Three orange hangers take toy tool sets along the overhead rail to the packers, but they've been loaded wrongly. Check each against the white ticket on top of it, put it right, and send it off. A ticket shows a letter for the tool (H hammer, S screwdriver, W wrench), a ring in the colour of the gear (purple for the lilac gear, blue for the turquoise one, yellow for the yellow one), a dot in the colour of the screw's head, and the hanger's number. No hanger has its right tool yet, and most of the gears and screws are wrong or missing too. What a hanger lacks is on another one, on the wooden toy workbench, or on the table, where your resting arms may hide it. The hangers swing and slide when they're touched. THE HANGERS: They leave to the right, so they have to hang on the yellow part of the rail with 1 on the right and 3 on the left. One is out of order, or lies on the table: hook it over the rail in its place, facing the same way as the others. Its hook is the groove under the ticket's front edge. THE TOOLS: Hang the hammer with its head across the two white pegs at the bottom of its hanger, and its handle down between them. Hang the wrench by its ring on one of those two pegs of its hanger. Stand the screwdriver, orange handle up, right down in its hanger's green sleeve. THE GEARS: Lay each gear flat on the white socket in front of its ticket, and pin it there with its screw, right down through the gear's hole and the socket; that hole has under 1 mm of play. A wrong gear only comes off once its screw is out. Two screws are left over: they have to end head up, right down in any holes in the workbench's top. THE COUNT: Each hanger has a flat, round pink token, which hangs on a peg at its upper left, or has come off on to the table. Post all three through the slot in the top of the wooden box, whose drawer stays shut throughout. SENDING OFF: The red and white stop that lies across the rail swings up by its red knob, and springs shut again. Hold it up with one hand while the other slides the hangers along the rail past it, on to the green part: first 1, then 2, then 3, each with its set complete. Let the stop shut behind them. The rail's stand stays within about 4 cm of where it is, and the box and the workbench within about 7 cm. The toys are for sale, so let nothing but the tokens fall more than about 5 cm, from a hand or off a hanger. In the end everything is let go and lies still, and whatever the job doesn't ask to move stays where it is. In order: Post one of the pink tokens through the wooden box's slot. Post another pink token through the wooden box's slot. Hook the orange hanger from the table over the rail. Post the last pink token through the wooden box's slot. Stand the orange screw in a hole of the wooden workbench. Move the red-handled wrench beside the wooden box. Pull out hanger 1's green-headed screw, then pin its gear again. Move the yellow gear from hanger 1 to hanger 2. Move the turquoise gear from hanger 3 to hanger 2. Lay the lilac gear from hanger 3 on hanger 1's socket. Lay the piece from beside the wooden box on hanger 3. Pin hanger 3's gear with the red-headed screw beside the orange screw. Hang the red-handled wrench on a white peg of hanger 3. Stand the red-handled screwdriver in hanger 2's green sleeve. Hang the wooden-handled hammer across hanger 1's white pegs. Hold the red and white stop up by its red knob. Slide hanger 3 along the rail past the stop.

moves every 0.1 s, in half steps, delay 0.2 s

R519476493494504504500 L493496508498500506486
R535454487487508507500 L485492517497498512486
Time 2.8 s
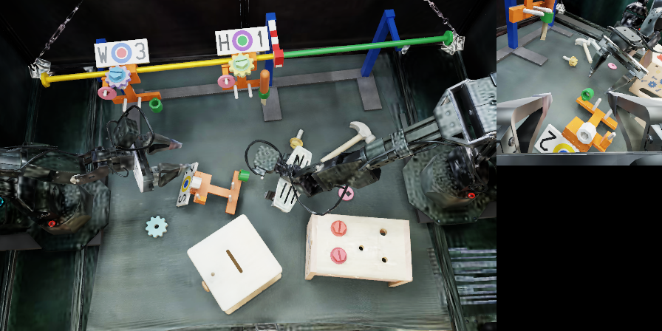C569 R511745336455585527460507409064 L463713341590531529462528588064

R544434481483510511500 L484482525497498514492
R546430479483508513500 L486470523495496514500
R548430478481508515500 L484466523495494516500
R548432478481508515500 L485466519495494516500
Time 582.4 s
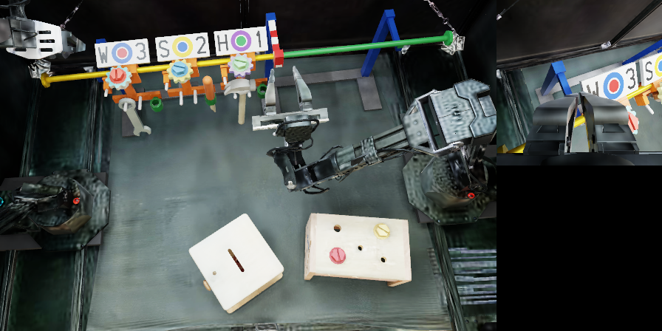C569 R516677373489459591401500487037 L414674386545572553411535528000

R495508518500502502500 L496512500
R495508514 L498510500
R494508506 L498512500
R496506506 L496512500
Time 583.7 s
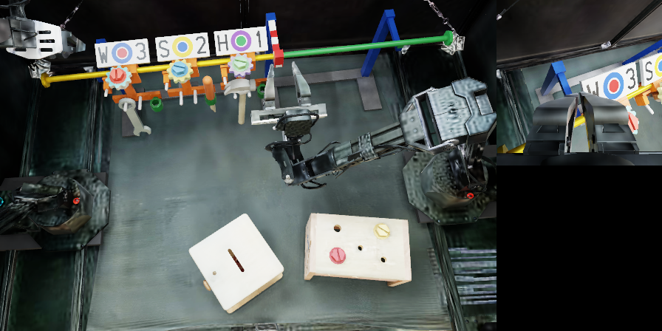C569 R515678376490459591401497487037 L414674386545572553411535528000

R496504502 L498512500
R496504502 L496512500
R498504502 L496512500
R498504502 L498512498
R498504502 L496512500
R498504502 L496512500
R498504502 L496512500
R498504502 L498512500
L496512500
R498502502 L498508500
L498508500
L498506500
L498506500
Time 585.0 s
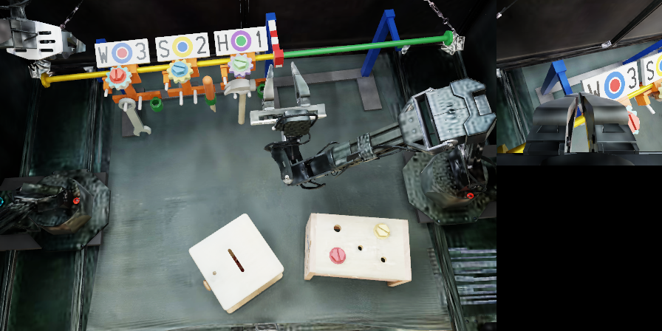C569 R515678376490459591401497487037 L414675386545572553411535528000

R497504514 L498506500
R496502524 L498506500
R494502526502500498500 L498506500
R497500516 L498508500
R497500512 L498506502
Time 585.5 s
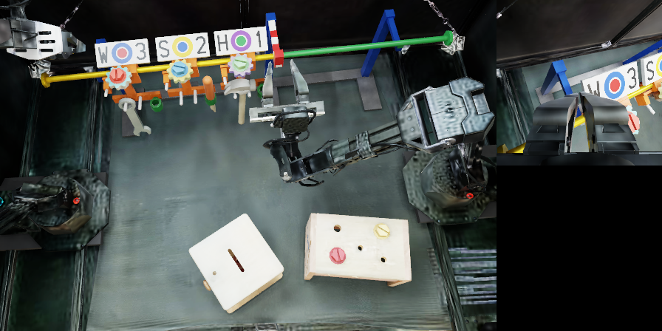C569 R514678379490459591401498488037 L414675386545572553411535528000

R495500512 L498508498
R495502516 L498506500
R497500518 L498506500
R495500514 L498506500
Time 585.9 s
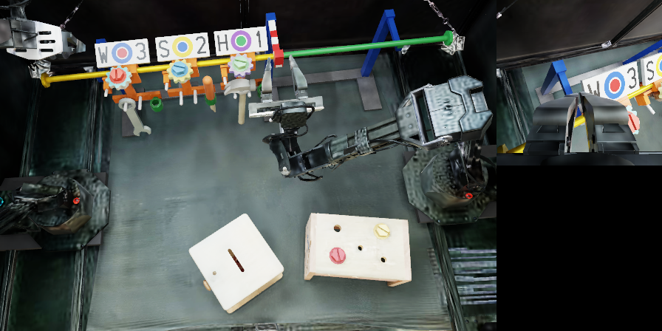C569 R514678381490459590401499488037 L414675386545572553411535528000

R495500508 L498506500
R496500504 L498506500
L498506500
L498506500
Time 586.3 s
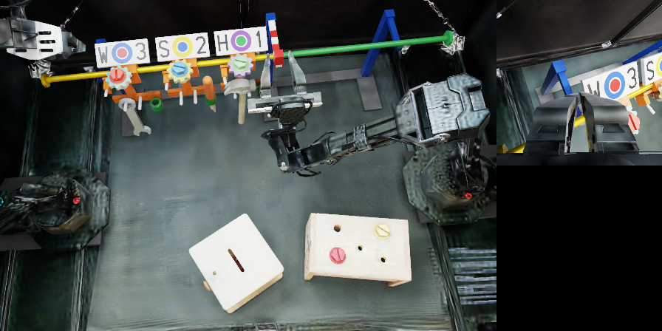C569 R514678383490459591401499488037 L414675386545572553411535528000

L498506498
L498506500
L498506500
L498506500
L498506500
L498506500
L498508500
L498506500
L498506500
L498506500
L498506500
L498506500
L498506500
L498508502
L498506500
L498506500
L498506500
L498506500
L500504500
hold
L500504498
R502500500502498500463
R502500500502500500463 L500506500
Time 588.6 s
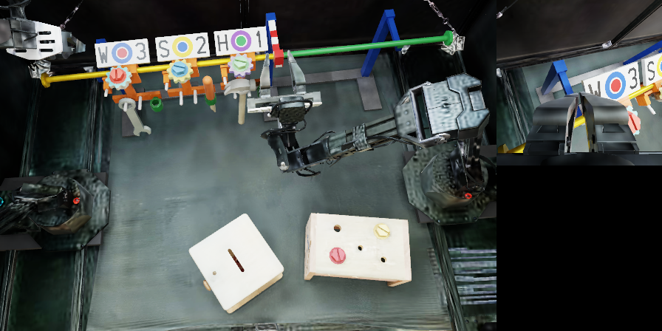C569 R513678383490459590401498488037 L414675386545572553410535527000

R502500500502500500477 L500506500
R498502500500498500483 L500506500
R498504500500498498483 L500504498
R498504500500498498483 L498504500
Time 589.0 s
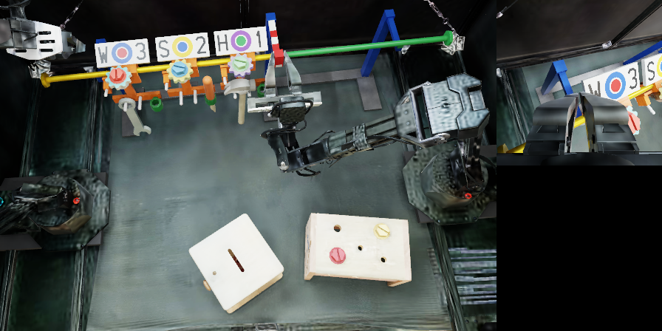C569 R513678383490458590401498488018 L414675386545572553410535527000

L500504498
L500504498
L500506498
L500506500
L498504500
L498504500
L500506500
L500504498
L500504498
L500506500
L500506498
L500506498
L500506500
L498504500
L498506500
L500504500
L500504498
L500506500
L500504498
L498506498
L498506500
L500504500
L500504500
L500504498
L498504500
R500486504484500499490 L502516500
R499474510466500495490 L504530500
R499464514456500495490 L506540500500500500500
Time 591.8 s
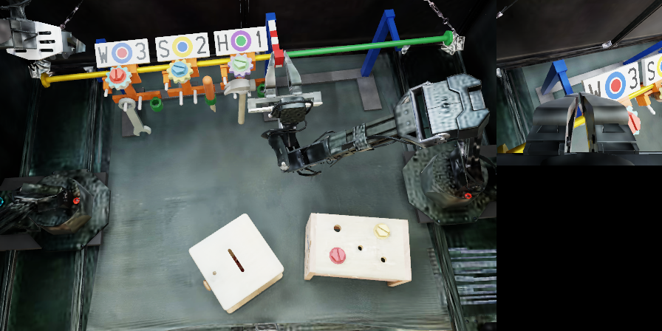C569 R513677383489460591401498487018 L414675386544572553410535527000

R498460520452502496490 L506540498502500502500
R498460524452502498490 L508538499504502502500
R498462524452502498490 L508538499
R498462526452502498490 L506526496
